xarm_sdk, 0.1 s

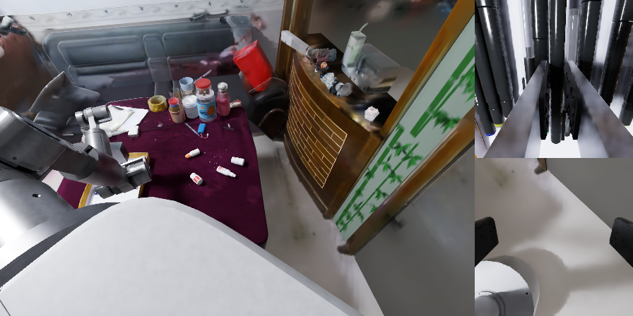R 361 -370 52, 43 1 -90, -2 -100 -1, 94. L 254 858 42, 0 1 -100, 63 -77 -1, 10. Base. Head 34 49. Camera 50 36 870, 54 38 -75, 57 -82 -1
right.set_servo_cartesian([361.3, -369.5, 52.3, -179.1, -25.5, -1.4])
right.set_gripper_position(847)
left.set_servo_cartesian([254.1, 858.1, 41.9, -179.6, -0.1, 39.3])
left.set_gripper_position(89)
base.move(0.0, 0.0, 0.0)
head.move(34.4, 48.6)

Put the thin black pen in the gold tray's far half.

right.set_servo_cartesian([361.4, -369.5, 52.4, -179.1, -25.5, -1.4])
left.set_servo_cartesian([254.2, 858.1, 36.7, -179.6, -0.1, 39.3])
left.set_gripper_position(5)
base.move(-0.1, 0.0, 0.0)
